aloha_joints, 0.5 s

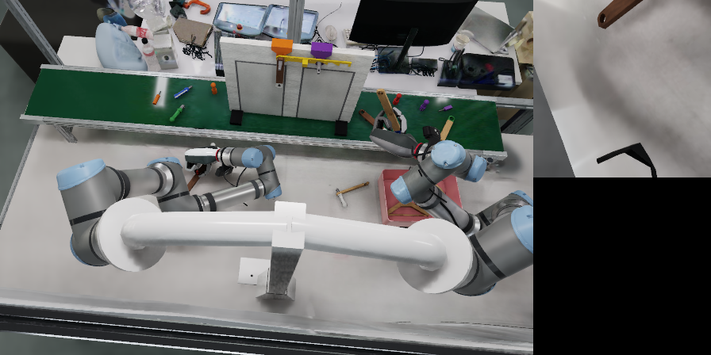R joints 67 -62 142 110 -122 -220, 576 -354 487, 96 -17 -24, 3 87 -50, 25, tips -36 109 199, -34 150 200, -24 122 123, -46 121 109, -64 115 91. L joints -32 -152 -48 116 71 40, 469 375 64, -16 8 -98, 46 89 0, 13, tips 40 114 192, 37 143 193, 26 121 119, 47 120 105, 66 113 87. Camera -203 24 1623, 40 3 -92, 8 -100 0
[-0.553, -2.651, -0.846, 2.020, 1.237, 0.699, 0.13, 0.040, 0.114, 0.192, 0.037, 0.143, 0.193, 0.026, 0.121, 0.119, 0.047, 0.120, 0.105, 0.066, 0.113, 0.087, 1.165, -1.076, 2.473, 1.925, -2.134, -3.844, 0.26, -0.036, 0.109, 0.199, -0.034, 0.150, 0.200, -0.024, 0.122, 0.123, -0.046, 0.121, 0.109, -0.064, 0.115, 0.091]

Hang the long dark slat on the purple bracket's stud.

[-0.516, -2.624, -0.951, 2.137, 1.183, 0.636, 0.00, 0.040, 0.114, 0.192, 0.037, 0.143, 0.193, 0.026, 0.121, 0.119, 0.047, 0.120, 0.105, 0.066, 0.113, 0.087, 1.165, -1.076, 2.473, 1.925, -2.134, -3.844, 0.00, -0.036, 0.108, 0.200, -0.034, 0.149, 0.200, -0.024, 0.122, 0.123, -0.046, 0.121, 0.109, -0.064, 0.115, 0.091]
